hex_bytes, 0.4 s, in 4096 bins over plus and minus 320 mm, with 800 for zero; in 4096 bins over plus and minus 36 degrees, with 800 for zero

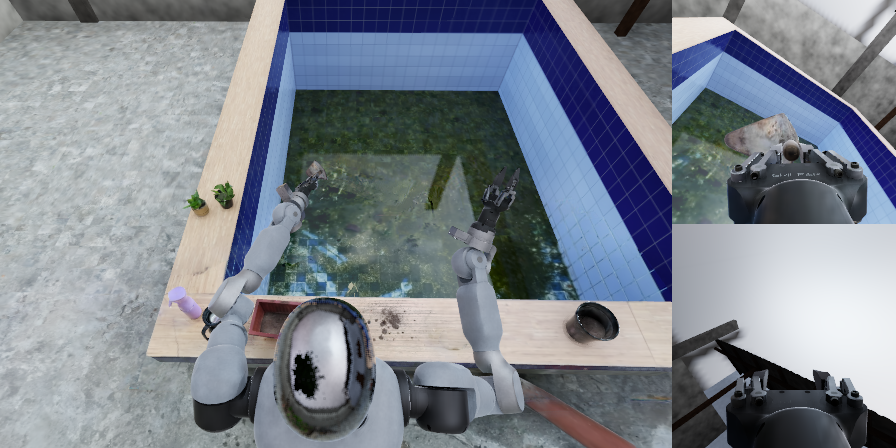R 496 750 696, 36 -65 67, 14 -67 -73, 58. L -93 1088 985, 29 28 91, 81 -58 -7, 22. Camera 1330, 0 83 56, 100 1 0

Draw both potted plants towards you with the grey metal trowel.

8008008008008008006D08BF35174FCDE9F59B4FFF
